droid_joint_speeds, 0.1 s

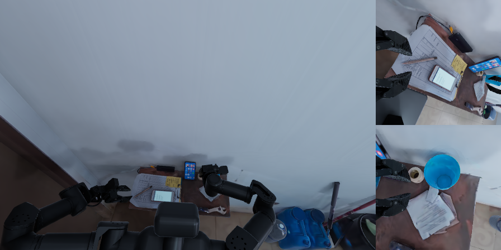R joints -68 -43 85 -120 -162 -63 -74, 445 -138 74, 16 4 -99, -96 -22 -17, 27. L joints -24 115 -64 -126 56 -4 -25, 299 324 108, 32 -56 -77, -87 -50 0, 39. Camera -52 -37 1257, 64 3 -77, 8 -100 3

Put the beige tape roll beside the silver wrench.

[0.04, 0.19, -0.05, 0.44, -0.02, 0.26, 0.02, 0.72, 0.00, 0.00, 0.00, 0.00, 0.00, 0.00, 0.00, 0.57]
